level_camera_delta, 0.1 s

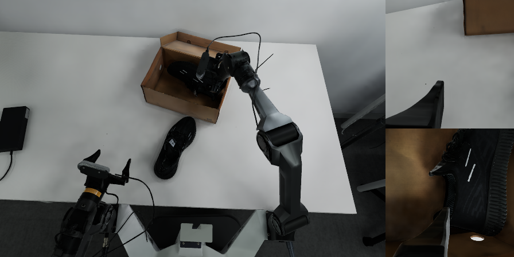R 93 739 555, -20 88 42, 31 -35 88, 92. L -255 761 229, 19 38 90, 96 13 -26, 100. Camera 882, 2 91 41, 100 -2 0

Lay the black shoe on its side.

R508459484501506502501 L500500500
